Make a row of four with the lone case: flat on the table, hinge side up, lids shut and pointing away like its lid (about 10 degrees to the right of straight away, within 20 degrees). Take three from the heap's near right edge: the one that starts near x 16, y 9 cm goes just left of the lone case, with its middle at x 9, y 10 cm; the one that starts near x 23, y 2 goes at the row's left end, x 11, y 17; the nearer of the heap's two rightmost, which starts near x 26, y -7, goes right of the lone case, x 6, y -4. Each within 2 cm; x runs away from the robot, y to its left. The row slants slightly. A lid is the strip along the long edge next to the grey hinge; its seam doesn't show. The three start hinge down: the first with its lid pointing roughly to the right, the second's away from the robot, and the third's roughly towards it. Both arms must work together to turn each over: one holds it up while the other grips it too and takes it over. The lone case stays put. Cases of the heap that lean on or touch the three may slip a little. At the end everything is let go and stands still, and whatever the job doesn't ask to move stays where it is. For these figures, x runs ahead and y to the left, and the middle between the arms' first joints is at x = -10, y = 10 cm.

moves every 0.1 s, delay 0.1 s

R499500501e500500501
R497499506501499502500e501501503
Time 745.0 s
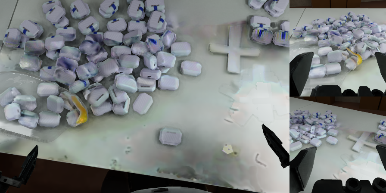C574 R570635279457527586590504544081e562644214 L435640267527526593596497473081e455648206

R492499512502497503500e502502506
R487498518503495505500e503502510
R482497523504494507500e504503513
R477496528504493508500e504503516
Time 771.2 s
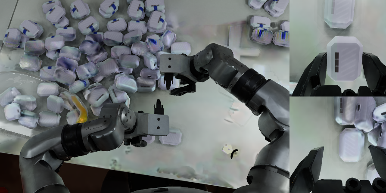C574 R517673310456590501506502600061e562616274 L501677275536593492492495400042e450634260

R504501508501501495500 L500500511507501502490
R503500507501501497500 L500498511506500501490
R503498506 L499497511505499500490
R502497506 L500496512505498500490
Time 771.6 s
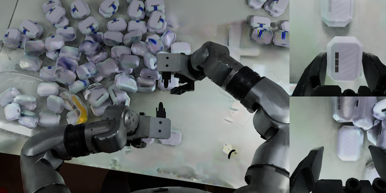C574 R518674311460592500506503600061e559616275 L501678275533594493488497401042e451633261

R501497506 L500496512505497499490
R501497506 L500496512505497499490
R501498504 L499497510504497499490
R500498503 L499498506
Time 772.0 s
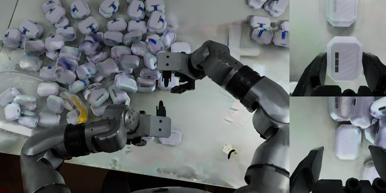C574 R518674311461592501506502600061e559616275 L501677277533594496489500401042e451633261

R500498502 L500499503
R500499502
hold
hold
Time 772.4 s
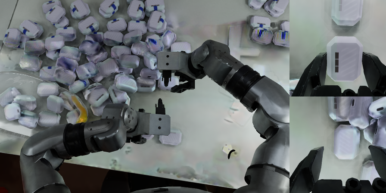C574 R518674312461592501506501600061e559616275 L501677278533594498490502400042e451633261

hold
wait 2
R500503499500501500492 L500502500
R499506499500502500492 L500503500
R500509499500503500495 L500505500
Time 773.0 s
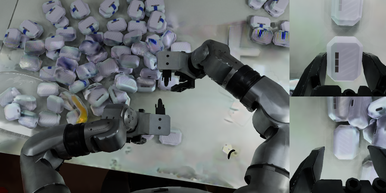C574 R518674312461592502507501600056e559616275 L501677278533594498491501400042e451633261

R500510498 L500505500
R501508498 L500504500
R501507498 L500504499
R501507498 L500505499
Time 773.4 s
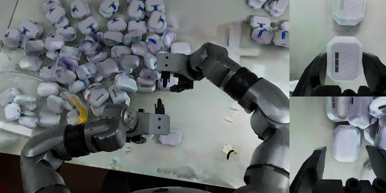C574 R518676312461592503509500600054e559618275 L501678278534594499491502400042e451634260

R501508498 L500505498
R501509498 L500505499
R502509498 L500505498
R502509498 L500506498
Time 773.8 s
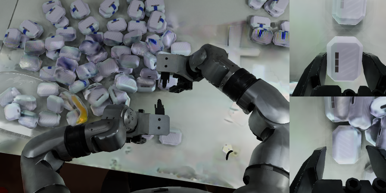C574 R518677312460592503509500600054e558619275 L501680278534594499491502400042e451634260

R502507498 L500504498
R502508497 L500504499
R503509497 L500504499
R502509497 L500505499
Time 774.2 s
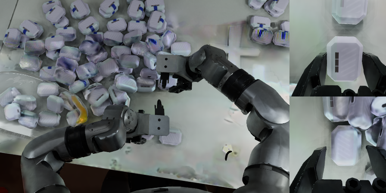C574 R517679312460592503509500600054e557619275 L501681278534594499491502400042e451635259

R502509497 L500505498
R502509497 L501505498
R503508497 L501504498
R503506497 L500502498
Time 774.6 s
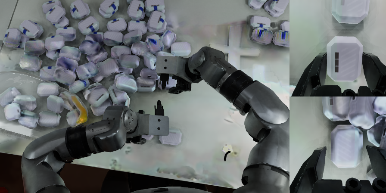C574 R517681312460591503509500600054e557620275 L501682278534594499491502400042e451635259

R503505496 L500501498
R502505496 L500501498
R502504496 L500501498
R501503497
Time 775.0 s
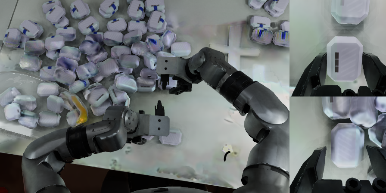C574 R518681312460592503509501600054e557621275 L501682278534594499491502400042e451635259

R501502498
hold
hold
hold
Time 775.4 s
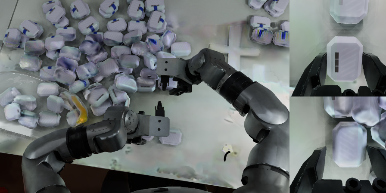C574 R518682312461592503509501600054e557621275 L501683278533594498491501400042e451636259

R500500500499501500460 L500500500500500500518
R500500500499501500460 L500500500500500500518
R500500500500501499460 L500500500500500500515
R500500501500500500460
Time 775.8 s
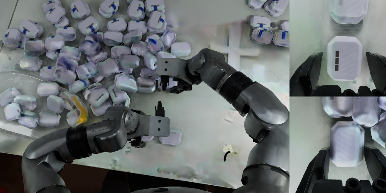C574 R518682312461592503509501600043e557621275 L501683278533594498491502400058e451636259

R500500500500500500460
hold
hold
R504499497 L500494500
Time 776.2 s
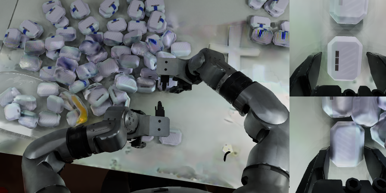C574 R518682312461592503509501600043e557621275 L501683278533594498491502400059e451635259

R508497493499500501490 L500489500
R509496491499500503490 L499485500
R505496494499500503490 L499488501
R500491495498501510490 L499488501498498493500
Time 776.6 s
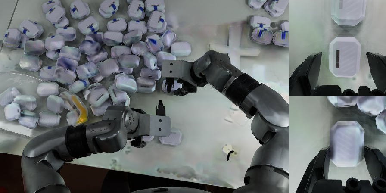C574 R522682310461592502510502599043e560620273 L501679278533594499490503401059e450634259

R499485496497502516490 L500486502497497486500
R499486497497502515490 L501487502497497485500
R494483500497502516490 L504485504497498484500
R494481501497503517490 L503484506497497482500
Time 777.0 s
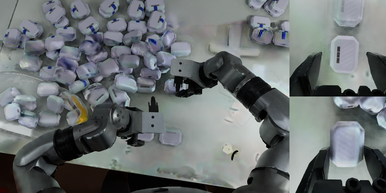C574 R522679308449586499512508599042e564621271 L501676278545589498493501400059e446635256

R495483501497503516490 L501486506497497484500
R494482501498503517490 L501485507497497484500
R492481501498503518490 L501484508496497483500
R493482501498503516490 L499487507496497484500
